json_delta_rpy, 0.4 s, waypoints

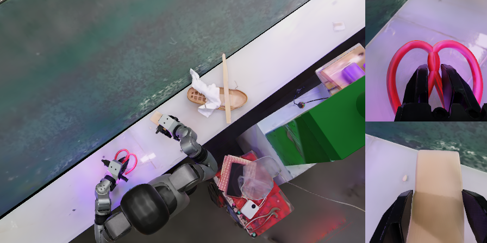R 233 -199 52, 67 24 -70, 34 -94 0, 50. L 199 17 30, 32 -78 -54, -92 -40 3, 13. Camera 9 -138 1468, 13 -9 -99, -59 -81 0

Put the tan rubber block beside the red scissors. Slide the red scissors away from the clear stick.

{"right": {"position": {"x": 0.7, "y": 56.2, "z": -0.9}, "rotation": {"roll": 0.3, "pitch": 1.1, "yaw": 6.6}, "grip": 0.37}, "left": {"position": {"x": 2.9, "y": 61.1, "z": 8.2}, "rotation": {"roll": -6.8, "pitch": -3.6, "yaw": 10.6}, "grip": 0.00}}
